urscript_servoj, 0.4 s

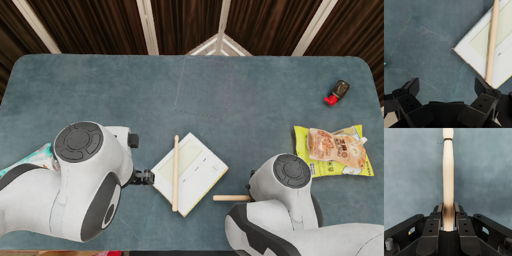R joints 18 -4 -10 -169 -2 163 52, 319 -199 55, -3 0 -100, -100 -5 3, 15. L joints -1 -27 -18 -164 -12 138 -56, 324 151 170, -1 0 -100, 5 -100 0, 85. Camera 212 -16 858, 37 1 -93, 5 -100 1
servoj([0.3158, -0.0752, -0.1723, -2.9426, -0.0368, 2.8424, 0.9118]) # right
rq_move(210) # right
servoj([-0.0255, -0.4679, -0.3059, -2.8669, -0.2085, 2.4028, -0.9770]) # left
rq_move(1) # left

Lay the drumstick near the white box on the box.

servoj([0.4699, -0.2461, -0.1676, -2.8307, -0.0785, 2.5883, 0.5038]) # right
rq_move(255) # right
